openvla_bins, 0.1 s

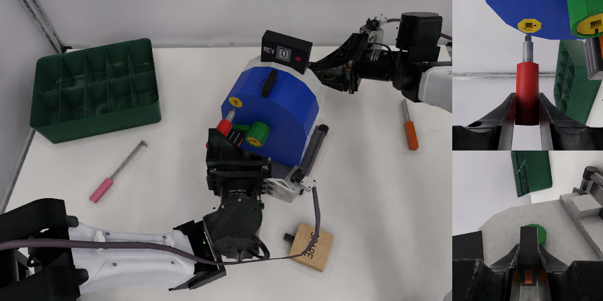R 176 -161 690, -85 -22 48, 29 57 77, 16. L -13 -19 582, 2 -86 51, 5 51 86, 22. Camera 703, -5 -50 -86

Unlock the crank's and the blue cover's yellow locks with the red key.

128 128 128 128 128 128 11 129 126 129 128 129 129 0
